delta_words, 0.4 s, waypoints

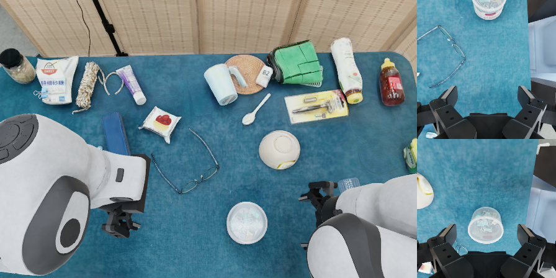R 193 643 66, -27 96 4, -5 2 -100, 85. L -156 615 102, 21 98 -6, -5 -5 -100, 85. Camera 828, -1 93 37, 100 2 0

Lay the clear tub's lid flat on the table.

R left 41 down 98 away 12 tipaway 5 ccw 2 tipleft 16 L right 106 down 80 near 14 tipnear 2 ccw 2 tipright 12
